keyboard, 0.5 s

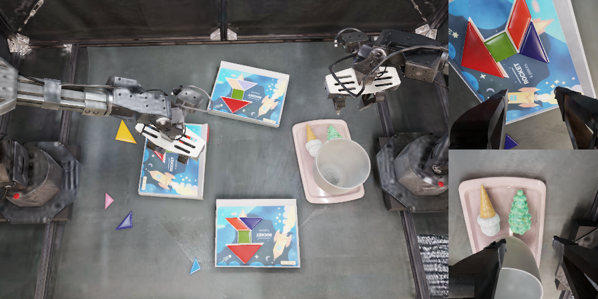R 294 774 414, 2 100 -2, 99 -2 12, 45. L -116 837 316, -1 100 0, 90 0 -43, 48. Camera 918, 0 93 37, 100 0 0

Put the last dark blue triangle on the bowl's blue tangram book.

L> a32 s43 e3
